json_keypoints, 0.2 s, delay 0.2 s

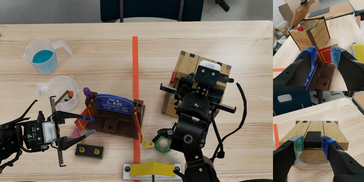R 323 -156 258, 84 -31 -44, -34 -94 0, 26. L 222 106 201, 19 -98 -5, -93 -17 -32, 22. Camera 1 2 865, 43 0 -90, 0 -100 0
{"right": {"points": [221.2, -119.3, 309.9, 330.5, -134.8, 257.5, 314.7, -178.1, 257.6]}, "left": {"points": [198.6, 223.6, 206.9, 202.3, 102.5, 194.1, 241.3, 109.5, 207.6]}}

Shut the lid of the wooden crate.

{"right": {"points": [201.9, -112.1, 279.2, 306.2, -128.3, 218.3, 291.5, -167.6, 218.2]}, "left": {"points": [198.8, 223.5, 206.8, 202.2, 102.3, 193.9, 241.8, 109.4, 207.6]}}
